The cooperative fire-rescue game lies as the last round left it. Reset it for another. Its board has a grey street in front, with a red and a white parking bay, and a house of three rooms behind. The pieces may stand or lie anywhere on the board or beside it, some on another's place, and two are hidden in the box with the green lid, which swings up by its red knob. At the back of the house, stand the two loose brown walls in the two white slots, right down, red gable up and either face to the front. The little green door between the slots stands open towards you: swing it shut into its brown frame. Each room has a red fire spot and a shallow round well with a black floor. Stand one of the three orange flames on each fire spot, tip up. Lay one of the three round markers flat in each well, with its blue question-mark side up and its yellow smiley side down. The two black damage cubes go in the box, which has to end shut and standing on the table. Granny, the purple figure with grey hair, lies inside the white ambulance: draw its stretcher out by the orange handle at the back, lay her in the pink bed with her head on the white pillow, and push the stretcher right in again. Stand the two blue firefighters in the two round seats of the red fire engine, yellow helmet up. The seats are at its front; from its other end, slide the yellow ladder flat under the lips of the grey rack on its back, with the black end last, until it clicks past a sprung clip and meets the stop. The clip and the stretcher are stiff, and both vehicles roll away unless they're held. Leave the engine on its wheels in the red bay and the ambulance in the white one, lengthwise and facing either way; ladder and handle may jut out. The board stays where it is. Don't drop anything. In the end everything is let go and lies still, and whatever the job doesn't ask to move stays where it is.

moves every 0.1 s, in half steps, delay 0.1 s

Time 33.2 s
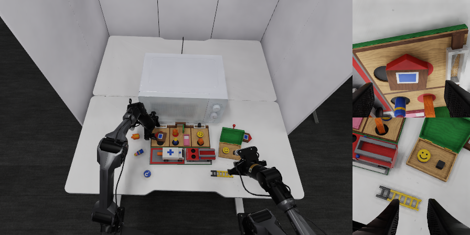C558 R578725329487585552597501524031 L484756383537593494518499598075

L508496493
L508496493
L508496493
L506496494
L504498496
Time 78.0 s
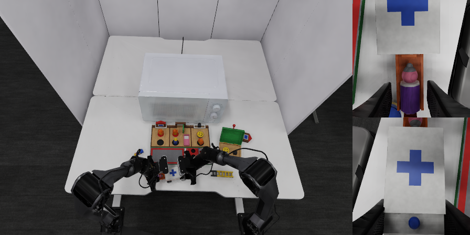C558 R515761329449586491484500599054 L487760325525597505515501401037

hold
hold
L500500500500500500472
L500500500500500500472
L500500500500500500485
L500500500500500500491
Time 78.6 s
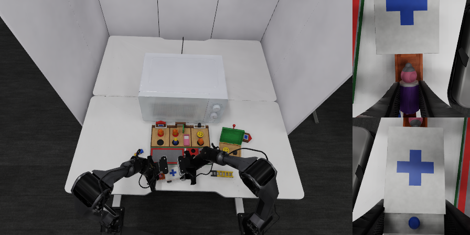C558 R515761329449586491484500599054 L487761325525597505515501401019

L500500500500500498491
L500500500500500500491
hold
hold
L498482502506500496490
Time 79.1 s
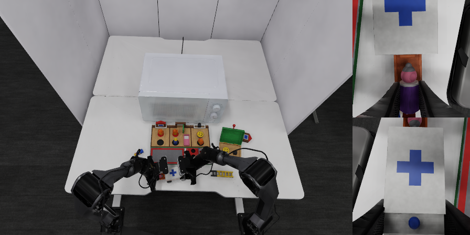C558 R515761329449586491484500599054 L487761324525597505515501401019

L498464502511500491490
L505428508519492483490
L511400513524484476490
L518372523522472470490
L522360529518464469490
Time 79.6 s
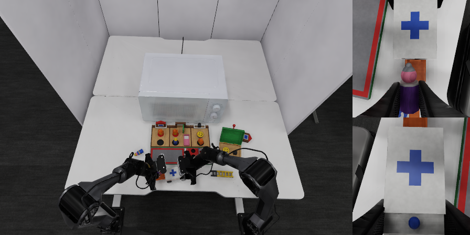C558 R515761329449586491484500599054 L488746327536591520524512404019

L531374542508460473490
L540394551498458478490
L558432578485452487490
L575462599474446496490
L586482614472438498490
